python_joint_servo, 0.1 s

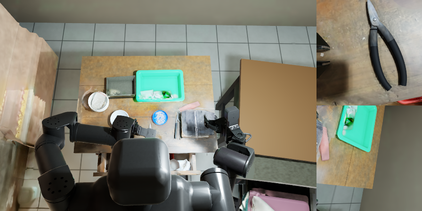R joints 26 -7 -24 -153 12 70 51, 354 -320 203, 77 24 -59, 27 -96 -3, 107. L joints -54 32 -102 -123 -1 79 -49, 286 79 13, 0 0 -100, -97 26 0, 16. Camera 57 -42 1259, 30 -1 -95, -1 -100 1
right.servo_j([0.461, -0.128, -0.417, -2.665, 0.209, 1.219, 0.886])
right.gripper.move(0.107)
left.servo_j([-0.951, 0.564, -1.778, -2.142, -0.017, 1.384, -0.848])
left.gripper.move(0.016)

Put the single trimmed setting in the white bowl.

left.servo_j([-0.947, 0.564, -1.778, -2.136, -0.018, 1.379, -0.846])
left.gripper.move(0.000)
